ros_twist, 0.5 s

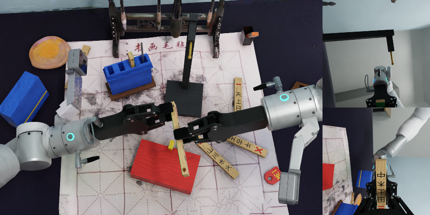R 373 2 225, -9 96 -26, -2 25 97, 18. L 419 25 224, 10 -96 25, -3 25 97, 27. Camera 164 52 808, 41 -3 -91, -6 -100 0

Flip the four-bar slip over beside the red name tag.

right_twist: {linear: {x: 0.000, y: -0.002, z: 0.000}, angular: {x: -0.01, y: 0.00, z: 0.00}}
right_gripper: {position: 0.000}
left_twist: {linear: {x: -0.003, y: 0.066, z: -0.016}, angular: {x: 0.03, y: -0.06, z: -0.02}}
left_gripper: {position: 0.028}
